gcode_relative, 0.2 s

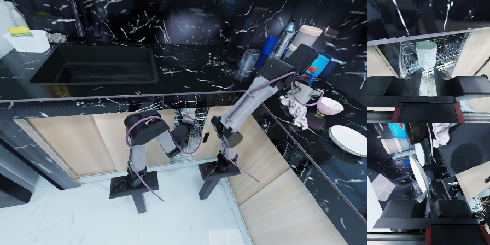R 134 -385 113, 52 -70 -49, -27 41 -87, 7. L 249 -79 -187, 91 -38 16, -39 -92 -1, 33. Camera -331 150 416, 65 -24 -72, -22 -97 11

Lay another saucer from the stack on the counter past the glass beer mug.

T1 G91 G1 X13.9 Y16.2 Z-1.5 A-0.1 B-0.4 C3.1 S0.0
T2 G91 G1 X0.0 Y0.0 Z0.0 A0.0 B0.0 C0.0 S34.2
